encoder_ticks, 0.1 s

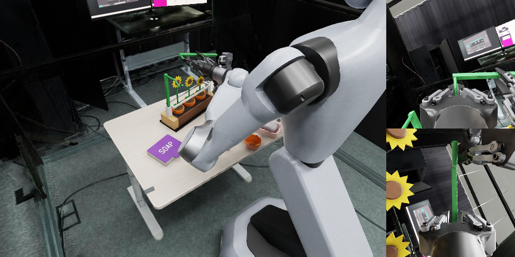R joints -18 71 -53 66 -10 -21 62, 673 -22 295, 85 18 49, -40 -38 83, 27. L joints 33 -71 26 -101 -29 30 -71, 618 77 317, 98 21 -4, 19 -92 -34, 8. Camera -252 611 825, 62 -41 -67, -56 -83 -1
1845,2851,1448,2801,1939,1814,2757,27,2425,1236,2348,896,1721,2392,1237,8

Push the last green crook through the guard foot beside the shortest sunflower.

1846,2848,1447,2802,1937,1820,2755,0,2425,1236,2348,896,1721,2392,1237,0
